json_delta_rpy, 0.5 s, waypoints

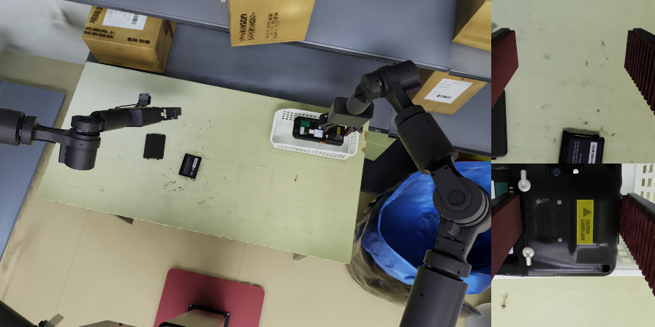R 646 -310 134, 13 0 -99, 3 -100 0, 55. L 581 183 182, 51 -18 -84, 8 -96 26, 61. Camera 149 -137 1238, 29 6 -95, 21 -98 0

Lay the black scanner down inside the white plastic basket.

{"right": {"position": {"x": 4.3, "y": 1.0, "z": -89.9}, "rotation": {"roll": 0.1, "pitch": 0.0, "yaw": 0.3}, "grip": 0.53}, "left": {"position": {"x": 0.0, "y": 0.1, "z": 0.0}, "grip": 0.73}}
